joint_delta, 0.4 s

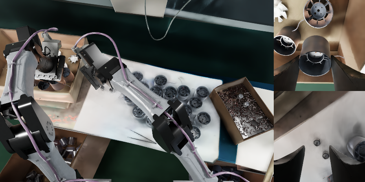R joints 44 142 132 -43 0 0, 424 190 88, 42 42 -80, 71 -71 0, 45. L joints 19 118 103 -59 6 22, 411 363 105, 29 -2 -96, -7 -100 0, 53. Camera 49 25 814, 41 1 -91, 2 -100 0

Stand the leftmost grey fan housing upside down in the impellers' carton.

R501505398574499501499 L499523413582500500483
